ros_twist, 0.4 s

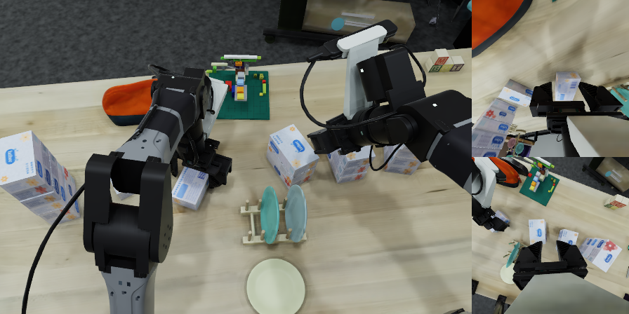R 388 -131 168, 50 21 -84, 38 -92 0, 42. L 399 140 26, -6 2 -100, -44 -90 1, 80. Camera 19 90 768, 49 -5 -87, -11 -99 0

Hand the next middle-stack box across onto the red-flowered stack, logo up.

right_twist: {linear: {x: 0.000, y: 0.000, z: 0.000}, angular: {x: 0.00, y: 0.00, z: 0.00}}
right_gripper: {position: 0.042}
left_twist: {linear: {x: 0.000, y: 0.001, z: -0.005}, angular: {x: 0.00, y: 0.00, z: 0.00}}
left_gripper: {position: 0.081}
